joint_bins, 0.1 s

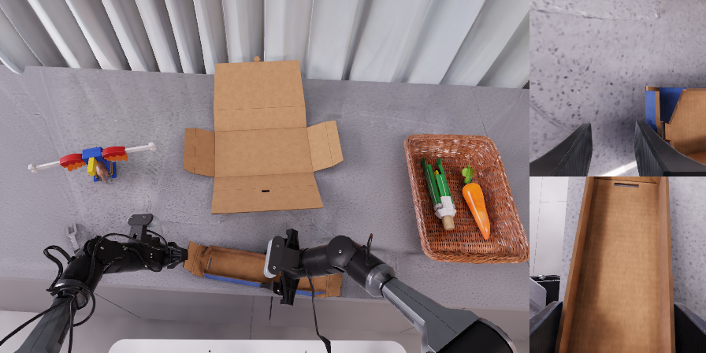R joints 34 91 -47 58 38 -95, 221 -13 27, 6 67 -74, 100 -10 -1, 70. L joints 3 77 -38 -47 49 33, 253 185 29, 29 -52 -81, -14 -85 50, 28. Camera -3 -10 854, 49 0 -87, 1 -100 0

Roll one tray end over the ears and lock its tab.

128 128 128 128 128 128 173 122 126 127 130 126 120 74
